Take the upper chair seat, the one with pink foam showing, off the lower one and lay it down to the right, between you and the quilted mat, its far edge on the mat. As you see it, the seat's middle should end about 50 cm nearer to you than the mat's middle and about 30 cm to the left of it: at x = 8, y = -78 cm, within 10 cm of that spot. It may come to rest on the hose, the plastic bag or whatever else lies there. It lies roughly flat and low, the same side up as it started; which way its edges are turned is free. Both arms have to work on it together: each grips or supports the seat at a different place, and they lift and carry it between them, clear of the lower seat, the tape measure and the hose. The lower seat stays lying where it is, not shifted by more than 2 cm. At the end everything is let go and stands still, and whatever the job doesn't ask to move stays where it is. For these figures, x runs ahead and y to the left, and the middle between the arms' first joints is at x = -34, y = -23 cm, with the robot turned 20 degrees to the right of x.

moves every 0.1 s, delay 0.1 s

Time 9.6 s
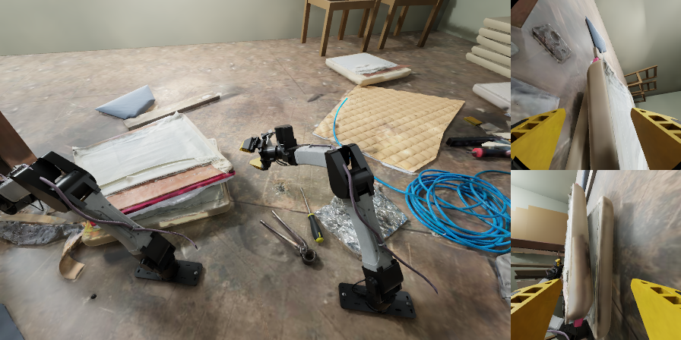C542 R490655441409530528535592515089 L331653406505525597536409522088

R475491500498494511500 L507502498505496481500
R484489499499495507500 L505494498504498488500
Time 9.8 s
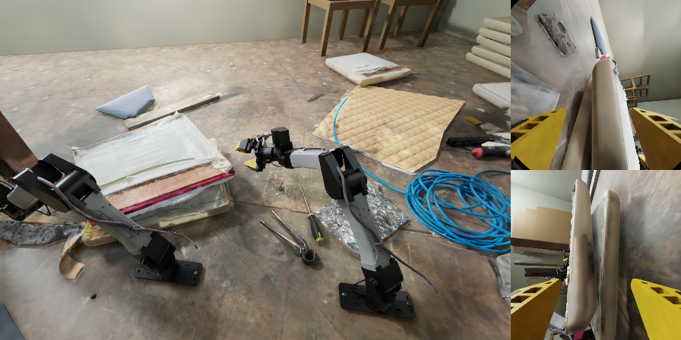C542 R488656441407527526531594514089 L331655406504523597529407521088

R489488500501496505500 L505490498503499492500
R492488500502497504500 L503488498503501496500
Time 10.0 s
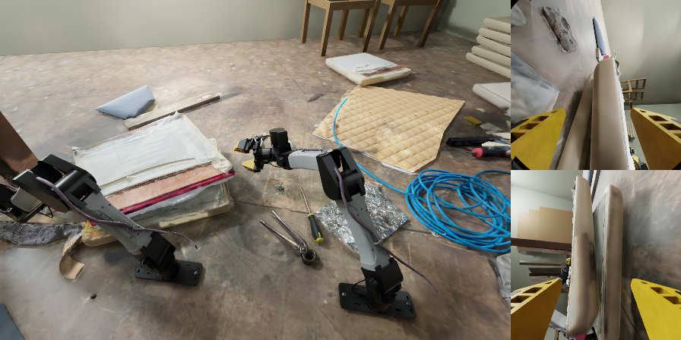C542 R487656441407526525530595513089 L331656406504523597523405521088

R493489500503497503500 L503486498503501499500
R493490500503497503500 L502485498503501501500
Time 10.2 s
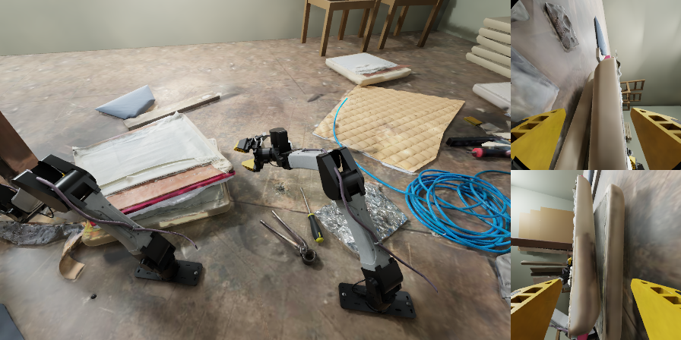C542 R487655441407526525529595512089 L332656406504523597521405521088

R493491500503497503500 L502486498503501502500
R494492499502497502500 L502487498503501502500
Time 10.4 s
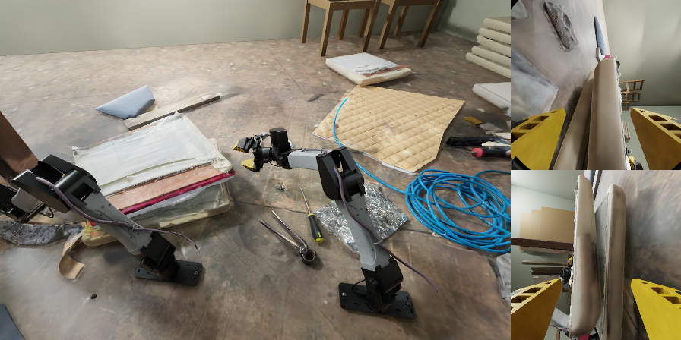C542 R486654441406524524528595514089 L332655406504522598521404520088

R496496499 L501489498
R498499499 L500492498
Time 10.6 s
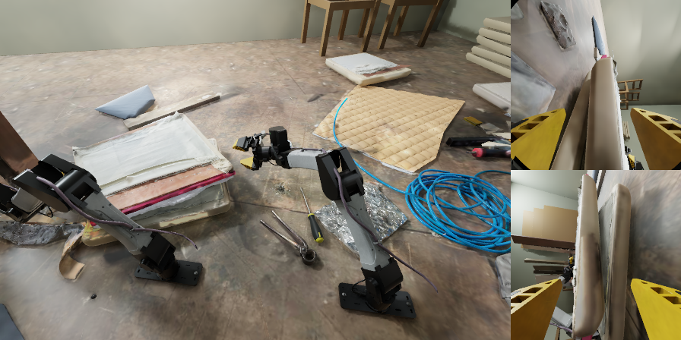C542 R485652441405522523526595516089 L332653406505520598522404518088

L500497499
R500503500
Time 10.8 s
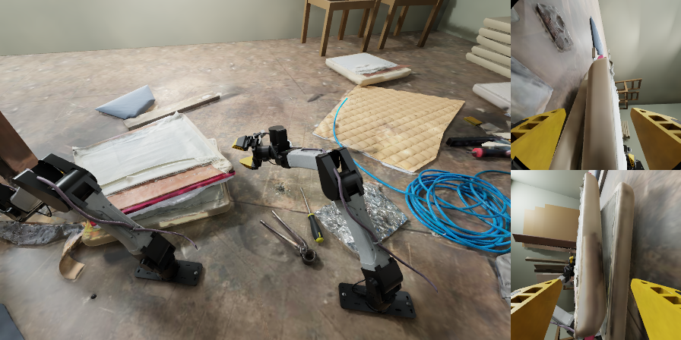C542 R485652441405522522526595516089 L332652405505520598523404518088

R500502500
hold
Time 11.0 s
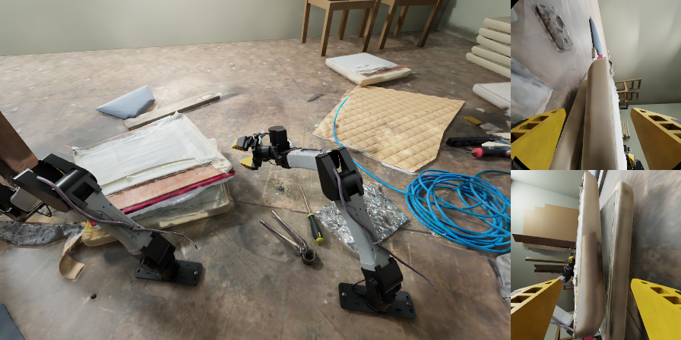C542 R485653441405522522526595516089 L332652405505520598523404518088

hold
hold
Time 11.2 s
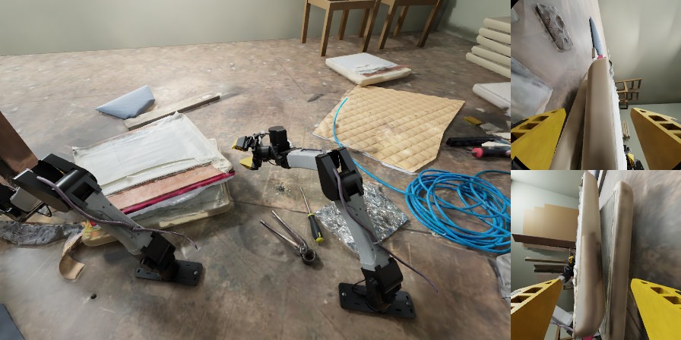C542 R485653441405523522526595515089 L332652405505520598523404518088

hold
hold
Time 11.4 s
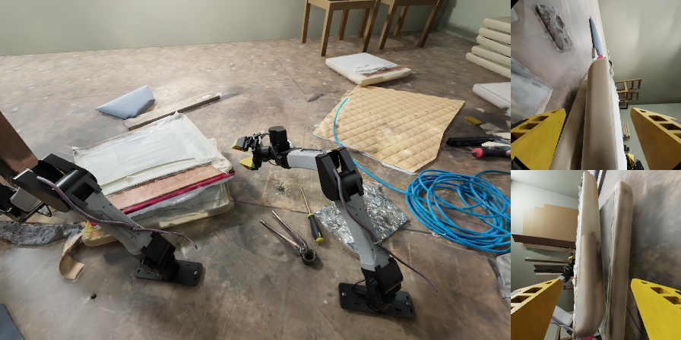C542 R485653441405523522526595515089 L332652405505520598523404518088

R493501498 L506504504499502500500
R485503496 L511506508498504499500
R474505492500499500500 L519509513498507500500
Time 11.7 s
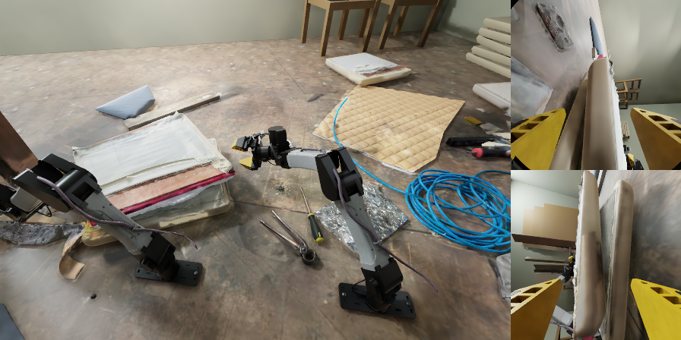C542 R482653439405522521526595516089 L334654405506521598519404519088

R467508491499499499500 L523508517498509502500
R464506491 L528505523499511503500
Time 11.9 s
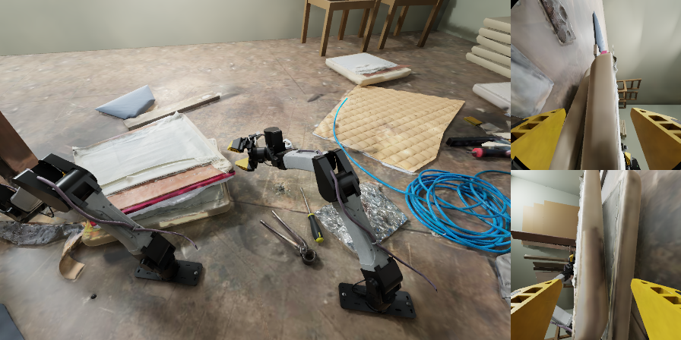C542 R477654437404522519526595517089 L336655406509522597517404520088

R465504493499500499500 L529501525499512504500
R469502495 L526498523500512505500
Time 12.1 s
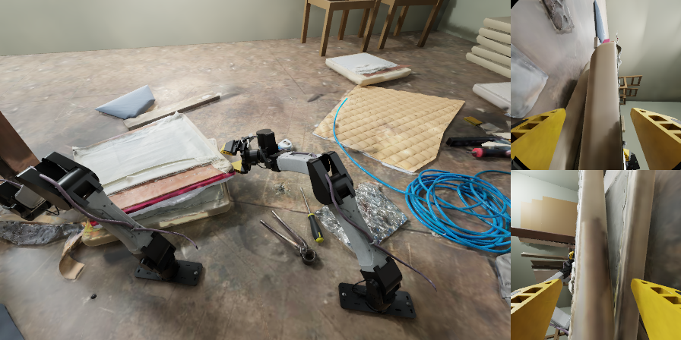C542 R470655435404523517526595517089 L342657410515523596516404521088

R474501498499502499500 L521495520500511506500
R481502500498503499500 L513491518502508508500
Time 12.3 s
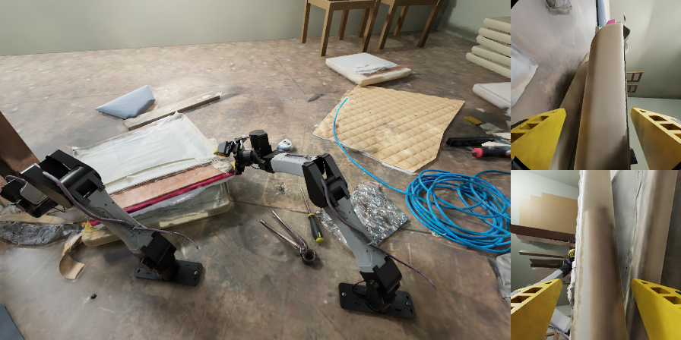C542 R464654433404523515526595518089 L346657412521525595516404522088

R486502501499503500500 L509492516503505509500
R489506500498503499500 L507494513503503506500
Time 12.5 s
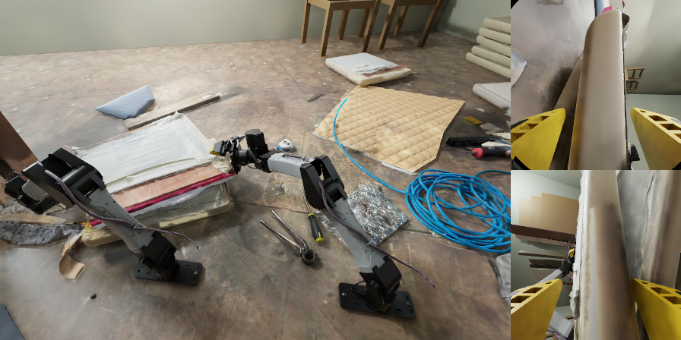C542 R463653434404523516525595518089 L347656414521524595522404519088

R490508498497502499500 L509496509
R491508497 L508500506
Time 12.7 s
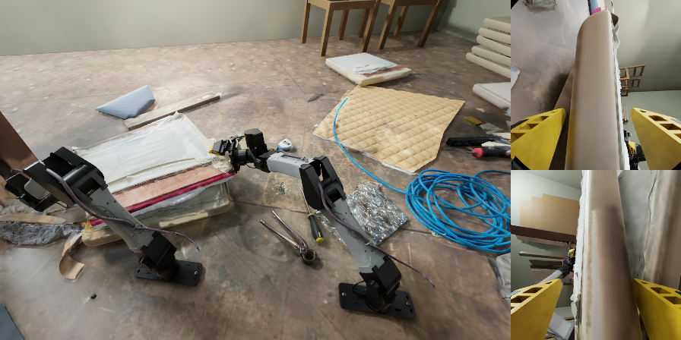C542 R463653434404523517526595518089 L347655415521524595524405519088

R492508495 L507501505
R492508495 L507501506
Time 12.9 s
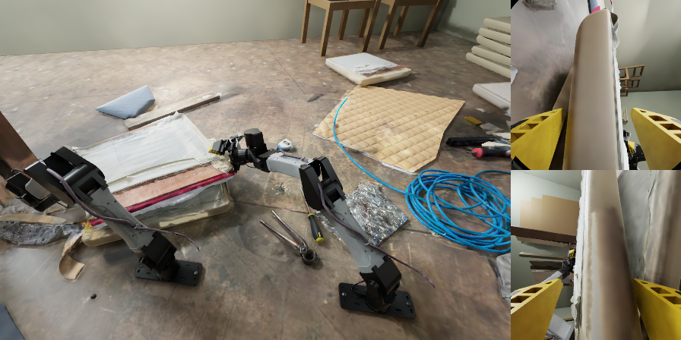C542 R462653434404523517526595517089 L347655415521524595523404519088

R492508495 L506501506
R493508495 L506500506
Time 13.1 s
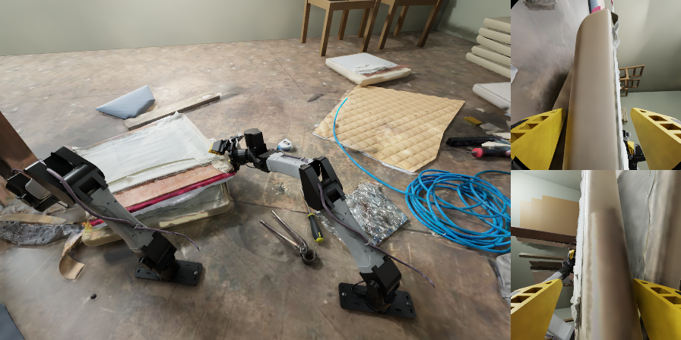C542 R462653435404523518526595517089 L347655415521524595523404519088

R493508494 L506501505
R493508494 L506500505
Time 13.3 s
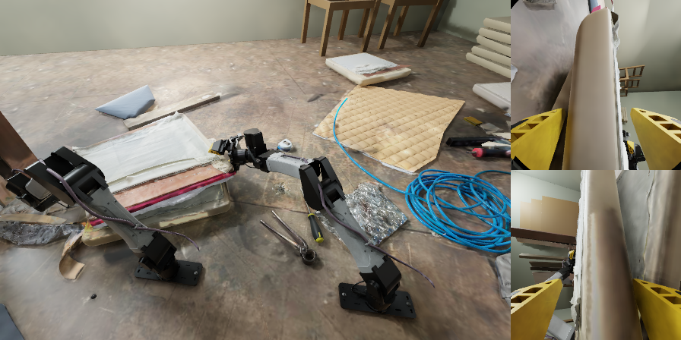C542 R462653435404523518526595516089 L347655415521524595523404519088

R494508494 L505500505
R494507494 L505500504
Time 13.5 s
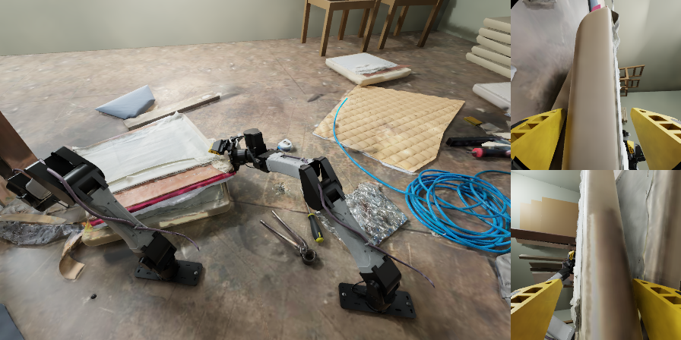C542 R462653435405523519526595516089 L348655415521524595523404519088

R494507494 L504500504
R495507494 L504500503
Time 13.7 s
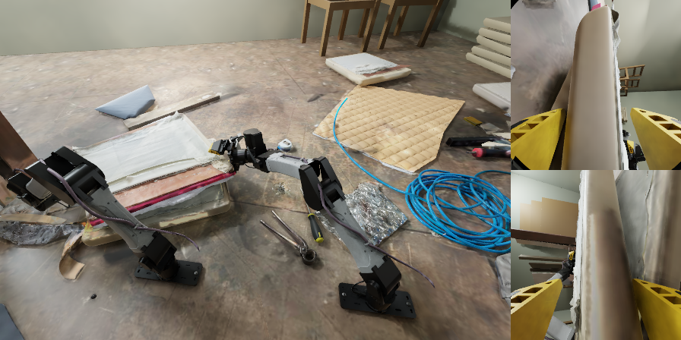C542 R462653435405523519526595516089 L348655416521524595523405519088

R495507494 L503500503
R495507494 L503500502
R495507494 L503500502
R495507494 L503500502
R495507494 L502500502
R495507494 L503500502
R495507494 L502500502
R495507494 L503500502
R495507494 L503500502
R495507494 L503500502
R495507494 L503500502
R495507494500499499460 L502500502500501500460
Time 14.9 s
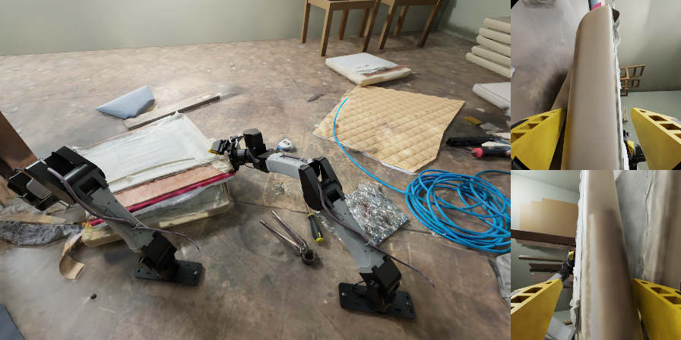C542 R462653435405523519526595516089 L348656416521524595523405519088

R495507494500499499460 L503500502500501500460
R493501491500498500460 L503502502502502501460
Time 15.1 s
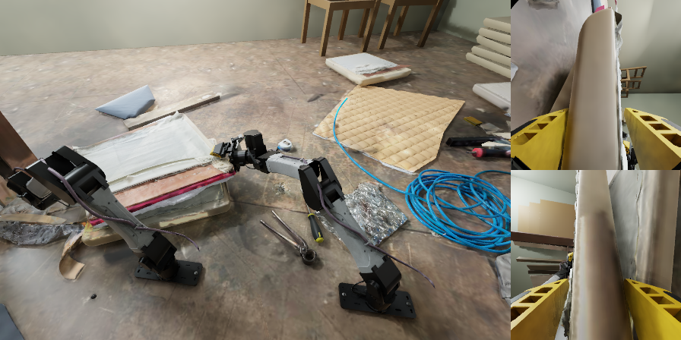C542 R463656436405524520527595515060 L347656415519527594520405523060

R492499489500498500460 L505499503504504502460
R494499492500498500460 L504499501504504502460
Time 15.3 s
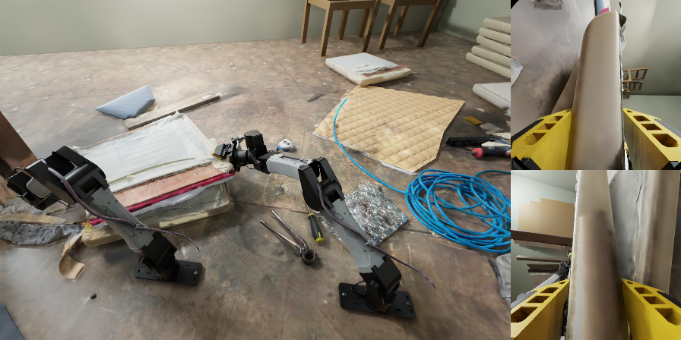C542 R463656436405524519527595516058 L347656415519527594521405524058

R497499493499498500460 L503499500504504502460
R499490495501498500460 L502490500506504502460
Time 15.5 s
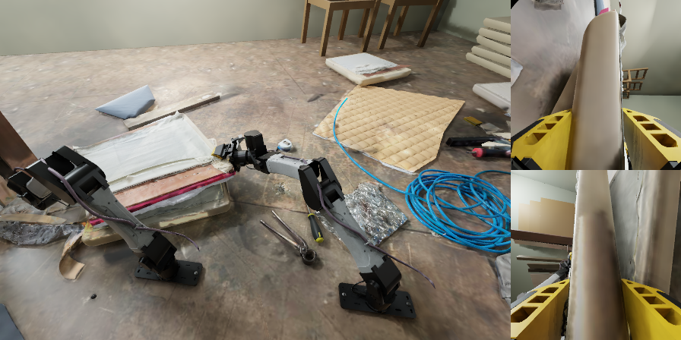C542 R463656436405524519527595516058 L347656415519527594521405524057

R500481496503499500490 L501481499507504503490
R500472497504499501490 L501472499509504503490
R500463497506499501490 L501463500511504503490
R500454497508499502490 L502455500512504503490
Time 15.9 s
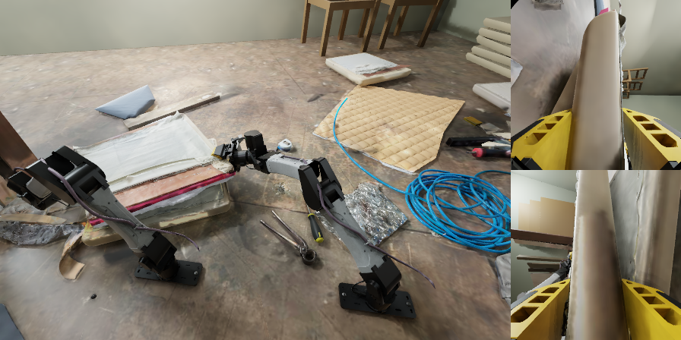C542 R463656436405524518527595516057 L347656416519527594521405523057

R500446497510499502490 L502447499513504503490
R503440496510499503490 L505441498513505503490
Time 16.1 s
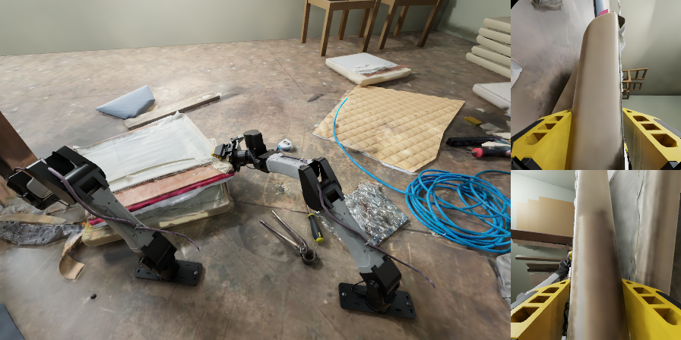C542 R463655435405526518529595515057 L347656416518527595521405523057

R505434496510499504490 L507434497513505503490
R507430495510499504490 L510430495513505503490
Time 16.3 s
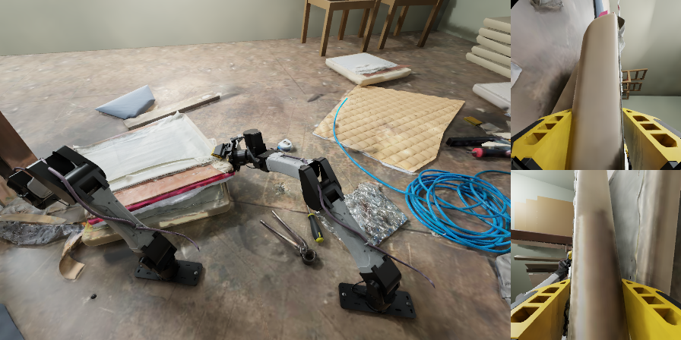C542 R463655435405526518529595515057 L347656416518527595521405523057

R509425495511499504490 L512426494513506503490
R508428496512499505490 L512429494514506504490
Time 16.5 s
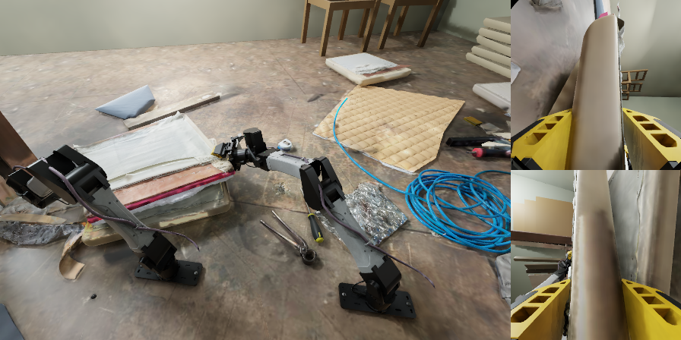C542 R464653435406528518531594512057 L347653416517529594519405526057

R509427495513499506490 L512427495515507505490
R510425495514499506490 L514426495516507505490
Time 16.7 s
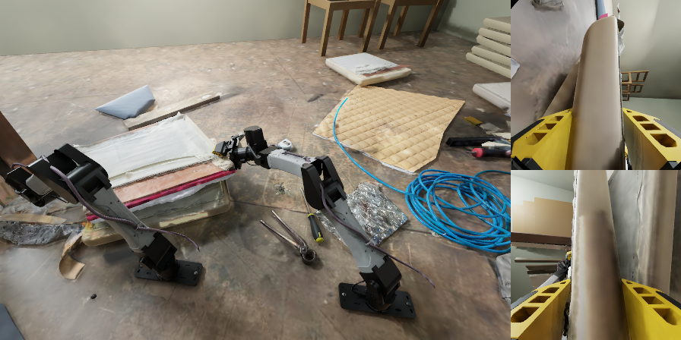C542 R464652435406528518531595511057 L348652415516530594519405527057

R510426495514499506490 L514427495516508505490
R509428495515499506490 L513430495516508505490
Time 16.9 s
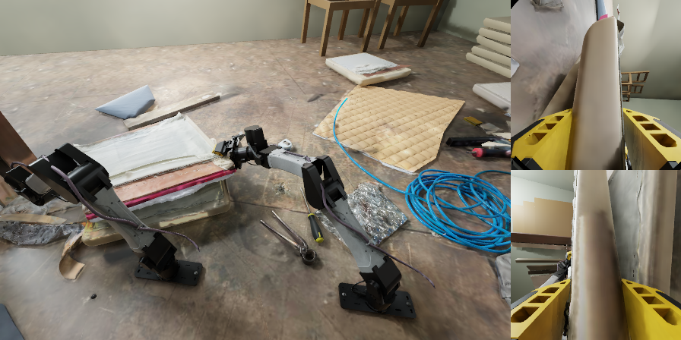C542 R465652435406529517531595510057 L348651415516530594518406527057

R508430495516499506490 L512433497517508506490
R506431495516499506490 L511434497518509505490
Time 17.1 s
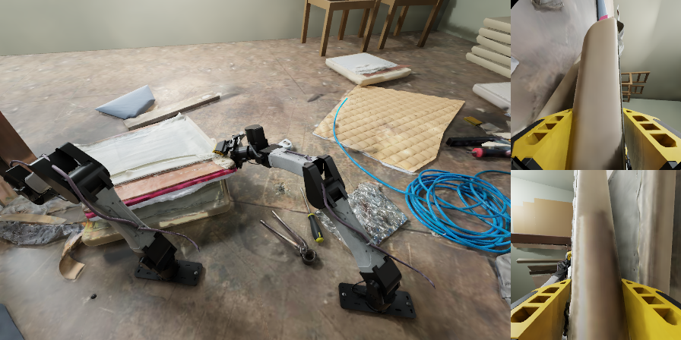C542 R465651434406529517531595509057 L349651415516531594518406528056

R506431496517499506490 L511435497518509505490
R506431496517499506490 L510435497518509506490
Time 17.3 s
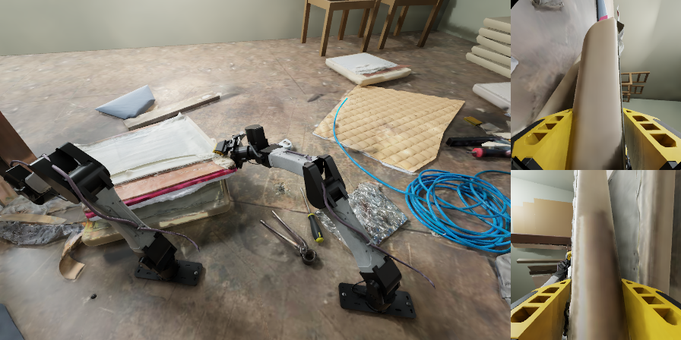C542 R465651434406529517531595509057 L349650415516531594518406528056

R505433496516499505490 L510437497517509505490
R505438497516499505490 L510443497517509505490
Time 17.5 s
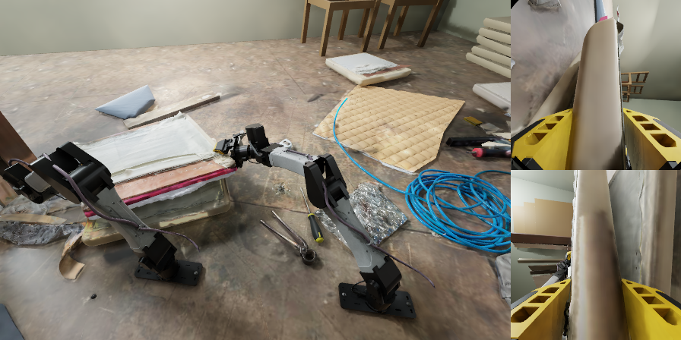C542 R466648434406528518530595511057 L349646415515529594519405526056

R504447497514499505490 L509454498515509504490
R503460498511499503490 L508469498512508503490
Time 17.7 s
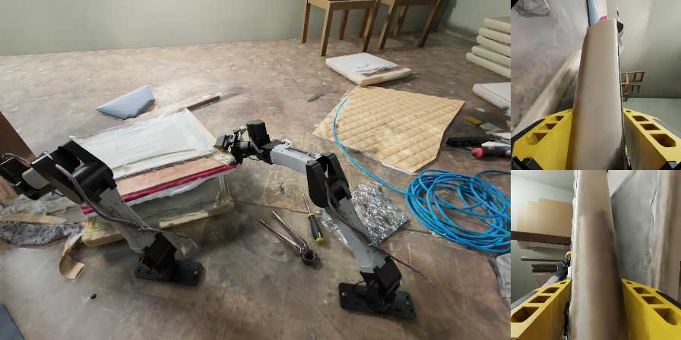C542 R466641434405525519528595516057 L349639415516524596521404521056

R502474499508499502490 L507484499509507502490
R501484500505498502490 L506495500506506502490
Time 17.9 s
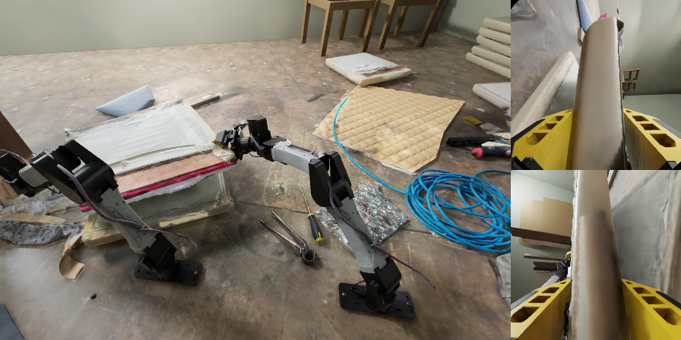C542 R466637434405523520528594520057 L350634414518520596522404516056

R501490500503499502490 L506500501504505502490
R501491500 L505501501503504502490
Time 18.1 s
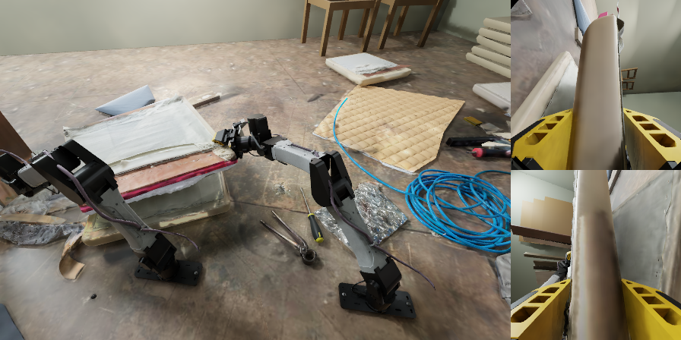C542 R466637434405523520528594521057 L350634414518519596522404515056

R501492500 L505501502503504502490
R501492500 L505501502503504501490
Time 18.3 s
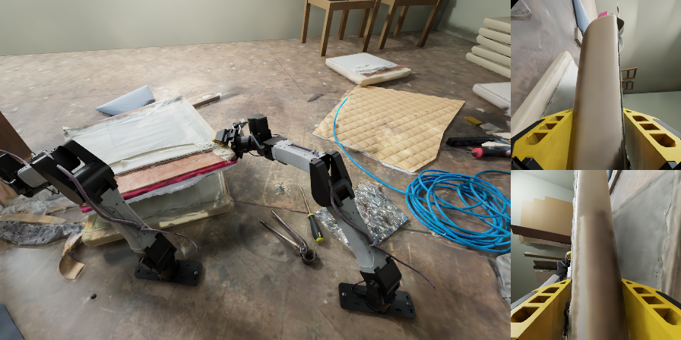C542 R466637434405523520527594522057 L350634414519519596522404514056

R500492500 L504501502503503501490
R500493499 L504501502502503501490
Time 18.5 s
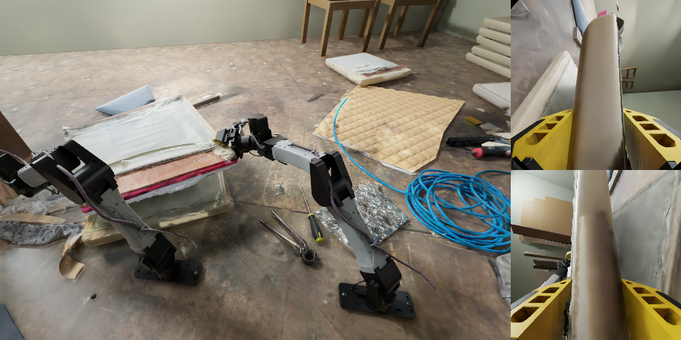C542 R467636434405523520527594523057 L350634414519518596523404513056

R499494499 L503502502
R499495499 L503503502
